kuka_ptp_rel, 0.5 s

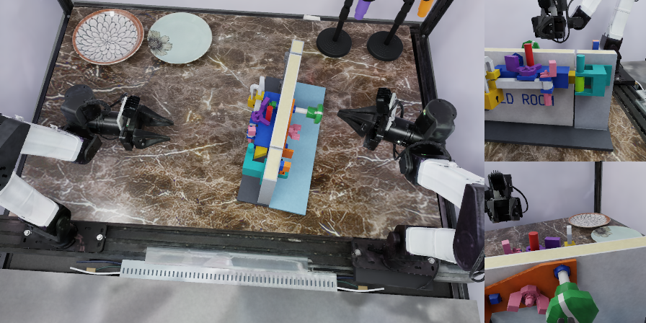R joints 3 76 23 46 -72 -4, 276 -241 209, 31 95 -3, 95 -31 -5, 0. L joints -18 93 23 65 75 3, 225 156 174, -6 -100 -1, -100 6 2, 37. Camera -156 -26 926, 39 1 -92, 6 -100 2

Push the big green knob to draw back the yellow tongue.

R: PTP_REL {A1 0.11, A2 11.30, A3 0.15, A4 12.67, A5 -1.52, A6 0.81}
L: GRIP(36.7)
